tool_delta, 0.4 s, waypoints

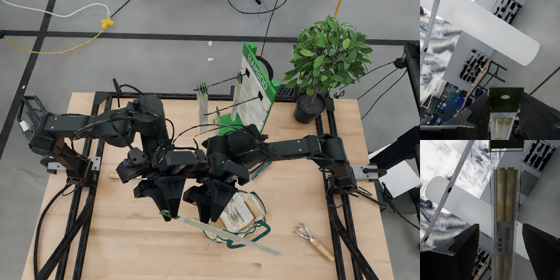R 2 582 92, -14 -22 -97, -50 86 -12, 36. L -72 544 96, 25 2 -97, -51 85 -11, 23. Camera 1032, 0 91 42, 100 0 0

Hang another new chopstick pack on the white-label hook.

R467475413483514481501 L464516447514473476490
